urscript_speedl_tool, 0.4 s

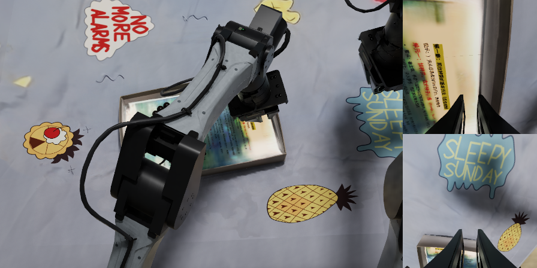R 259 703 404, 1 100 1, 27 1 -96, 17. L 80 822 410, 24 97 0, 95 -24 18, 16. Camera 1122, -4 91 41, 100 5 0

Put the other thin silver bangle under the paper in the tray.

speedl(in_tool([0.000, 0.000, 0.000, 0.00, 0.00, 0.00]), a=5) # right
rq_move(209) # right
speedl(in_tool([-0.032, -0.046, -0.195, 0.14, 0.22, 0.09]), a=5) # left
rq_move(215) # left
